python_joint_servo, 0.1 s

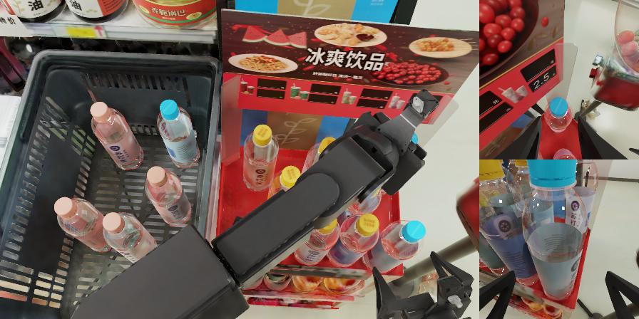R joints 13 6 -2 -123 -7 -2 40, 378 -226 111, 94 1 -34, 1 -100 -1, 99. L joints 79 3 -82 66 76 4 -38, 540 -235 257, 36 -74 -57, -90 -44 1, 39. Camera 309 70 870, 39 -10 -92, -24 -97 0
right.servo_j([0.226, 0.102, -0.030, -2.147, -0.114, -0.032, 0.697])
right.gripper.move(0.099)
left.servo_j([1.371, 0.052, -1.435, 1.150, 1.334, 0.062, -0.660])
left.gripper.move(0.039)

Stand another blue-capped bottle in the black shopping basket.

left.servo_j([1.360, 0.060, -1.447, 1.125, 1.321, 0.038, -0.638])
left.gripper.move(0.040)
